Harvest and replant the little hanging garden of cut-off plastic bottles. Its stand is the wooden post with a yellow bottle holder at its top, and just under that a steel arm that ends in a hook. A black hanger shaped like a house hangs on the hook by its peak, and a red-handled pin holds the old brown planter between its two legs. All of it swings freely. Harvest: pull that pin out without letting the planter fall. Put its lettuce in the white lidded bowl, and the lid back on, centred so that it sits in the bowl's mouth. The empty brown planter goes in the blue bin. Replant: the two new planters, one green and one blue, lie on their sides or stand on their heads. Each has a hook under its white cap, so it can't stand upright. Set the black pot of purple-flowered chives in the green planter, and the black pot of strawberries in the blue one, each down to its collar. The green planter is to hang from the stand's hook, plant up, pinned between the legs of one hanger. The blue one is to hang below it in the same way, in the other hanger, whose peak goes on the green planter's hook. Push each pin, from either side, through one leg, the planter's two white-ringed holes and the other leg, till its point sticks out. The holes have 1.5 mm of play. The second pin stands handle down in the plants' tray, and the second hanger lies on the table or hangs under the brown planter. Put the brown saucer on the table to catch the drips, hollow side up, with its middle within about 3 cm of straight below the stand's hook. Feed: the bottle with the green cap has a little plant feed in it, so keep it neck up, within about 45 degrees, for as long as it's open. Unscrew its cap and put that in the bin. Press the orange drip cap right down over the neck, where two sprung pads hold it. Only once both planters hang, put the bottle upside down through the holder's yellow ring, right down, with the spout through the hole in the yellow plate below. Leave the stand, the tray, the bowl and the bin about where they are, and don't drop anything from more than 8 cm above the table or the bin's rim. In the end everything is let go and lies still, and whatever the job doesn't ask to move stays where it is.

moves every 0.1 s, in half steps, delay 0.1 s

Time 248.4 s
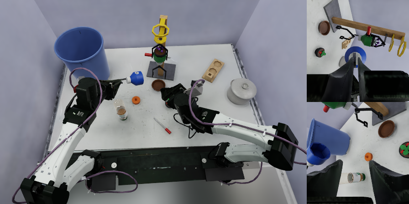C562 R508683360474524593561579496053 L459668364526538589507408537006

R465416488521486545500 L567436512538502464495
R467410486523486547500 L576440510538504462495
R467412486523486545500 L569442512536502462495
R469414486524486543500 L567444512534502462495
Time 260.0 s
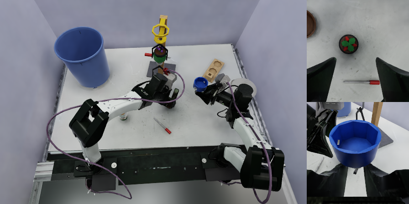C562 R548692365418505557557502582031 L516712367556568548576481438077

R500496502 L486548501504508528500
R500496502 L490550503502508528500
L490552499500506528500
L488552497500506528500
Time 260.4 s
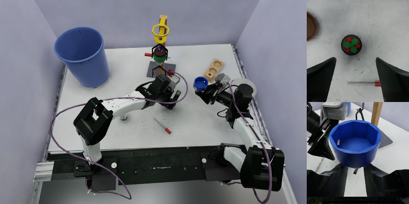C562 R548691366418504557557501582031 L517715368552570548575489435077

L488550499500506526500
L488548499500506526500
L486544499499504522500
L484538497499502520500
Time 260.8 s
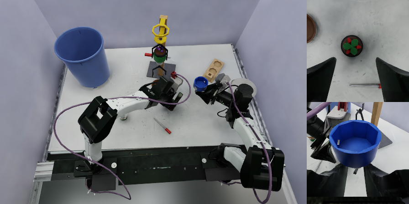C562 R548691366418504557557500582031 L518718368549573548574495432077

L482534495497500516500
L482530495497500514500
L484530495497500514500
L484530495497500514500
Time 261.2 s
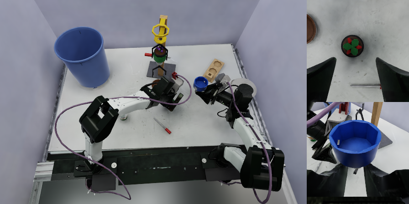C562 R548691366418504557557501582031 L518719368548574548573497432077

L484528495497500512500
L488520495498500508500
L494508498
L496502498
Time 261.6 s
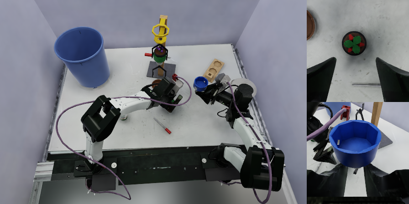C562 R548691366418504557557501582031 L516722368544576547573500432077

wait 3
L508516506
L515528515
L521538519
L523530521
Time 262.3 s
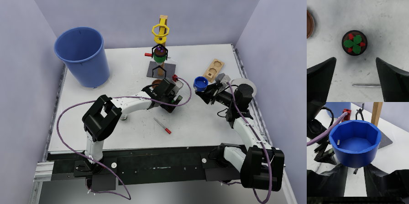C562 R548691366418504557557501582031 L516726368542578546573500432077

L525512525504500494500
L528496528506500492500
L530492530509500490500
L526498528506500492500
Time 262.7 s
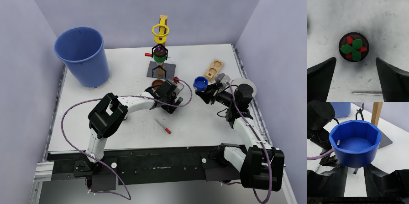C562 R548691366418504557557501582031 L518731369541579545573501432077

L521504521504500494500
L521504521504500494500
L521502523504500494500
L519494521506500492500
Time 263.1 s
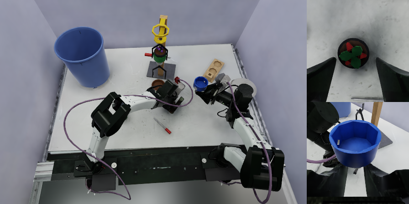C562 R548691366418504557557501582031 L519733371541579545573501432077

L517490519506500492500
L513488517504500492500
L513488515504500494500
L511490513504500494500
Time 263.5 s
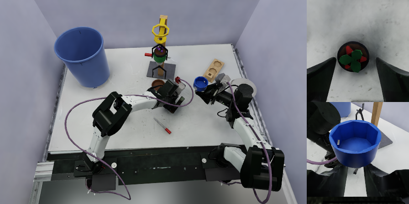C562 R548691366418504557557501582031 L520734372542579545573501432077

L513488513504500494500
L509490511504500494500
L508492508
L506496504
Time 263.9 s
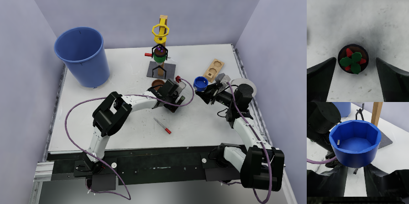C562 R548691366418504557557501582031 L521732373543577547573500432077

hold
hold
hold
hold
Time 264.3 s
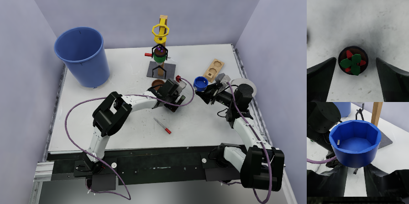C562 R548691366418504557557501582031 L522732373544576547573500432077

L498502500498500502460
L498502500498500502460
L498502500498500502460
L496504496498500502460
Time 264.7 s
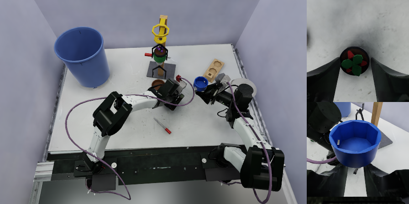C562 R548691366418504557557501582031 L522732374544576548573500432057

L496504496498500502460
L496504496498500502460
L496502496
L496502496
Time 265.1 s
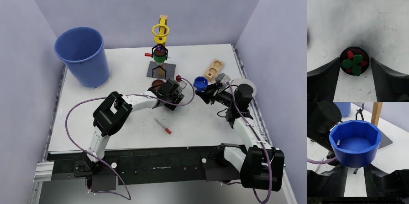C562 R548691366418504557557501582031 L522732373544577547573501432057

L498502496
L496502498
L496502498
L496502498
L498502496
L498502496
L498502498
L496502498
L496502498
L498502498
L502472502502500498490
L508442506504500494490
L510434509506500494490
L512422509508500492490
L515408513511500489490
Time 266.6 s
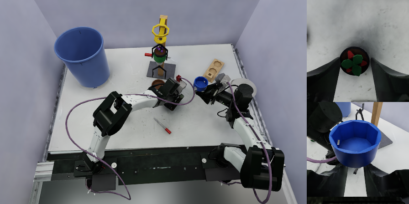C562 R548691366418504557557501582031 L521732373541579545573501432057

L513402513513500487490
L513400515513500487490
L500394502513512487490
L487388489511522489490
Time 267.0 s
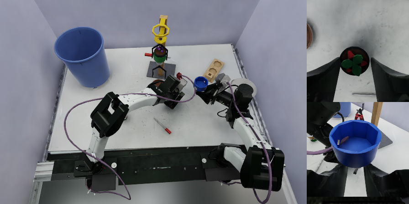C562 R548691366418504557557501582031 L521725372542579545573501432057

L473380476511532491490
L460380472509538490490
L454400471506536494490
R478520503500496498490 L452420467504538496490
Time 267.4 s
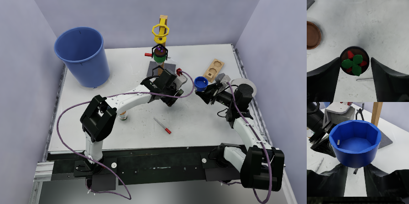C562 R548691366418504557557501582031 L518710369550576542563501423057

R456542505500492498490 L454436461502538500490
R437562510500490498490 L456438457500538500490
R451558509502494500490 L464446466500532498490
R459560508504498500490 L466438468502532496490
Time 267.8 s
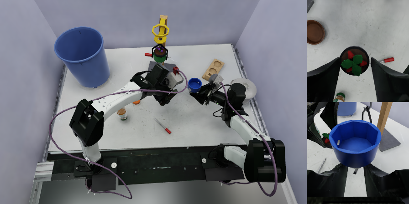C562 R541697366414506551552503586031 L511702364554578532550501413057

R458552506508498500490 L468430470502532494490
R448558503510496501490 L466420470504536494490
R456550497506496502490 L475420477507530490490
R456544493508498502490 L473414474507532490490
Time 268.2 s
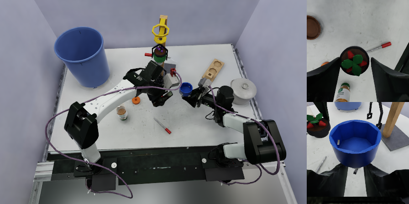C562 R533707366412508547548504588031 L505697359556580522538500407057

R452534493512498505490 L472414470505534490490
R441542489512496505490 L468410466505536490490
R451536485508496504490 L472422472505530490490
R451518479510496505490 L481442477505522490490
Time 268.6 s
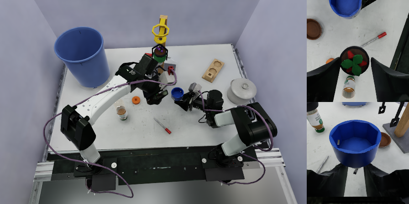C562 R523716364410509543543504590031 L501688356558580515525500403057

R445496475512496507490 L493460484503514490490
R436494470512494507490 L500472492503508490490
R448502471506496504490 L502474498505506490490
R465488480504500504490 L506472502507504488490
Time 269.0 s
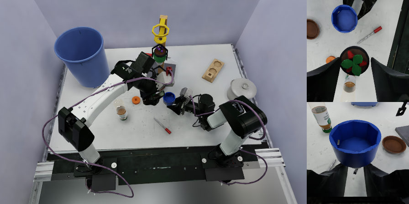C562 R513719360407507537537502593031 L499685353559580510519498402057

R477470489506504506490 L506470504507502488490
R479460489506502506490 L506472504507502488490
R479458487506500506490 L506474506507502490490
R482462491504500506490 L506482506504502492490
